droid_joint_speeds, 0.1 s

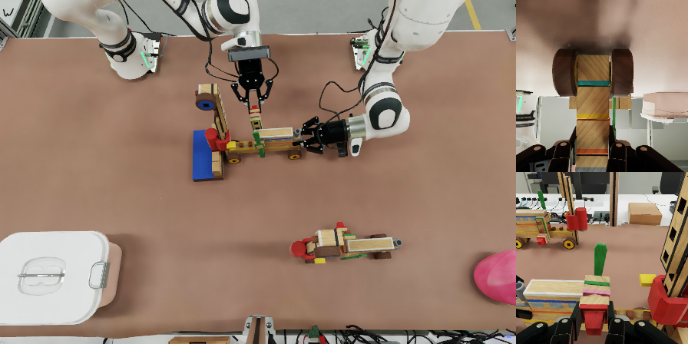R joints 33 20 43 -127 -96 115 136, 336 2 189, 86 9 -49, 11 -99 0, 31. L joints -36 27 14 -140 -112 105 -15, 395 141 96, 5 -97 -25, 100 5 1, 32. Camera 830 28 933, -35 -2 -94, 0 100 -2

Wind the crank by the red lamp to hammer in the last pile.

[0.02, 0.03, 0.00, 0.03, -0.02, -0.03, 0.00, 1.00, 0.00, 0.00, 0.00, 0.00, 0.00, 0.00, 0.00, 1.00]
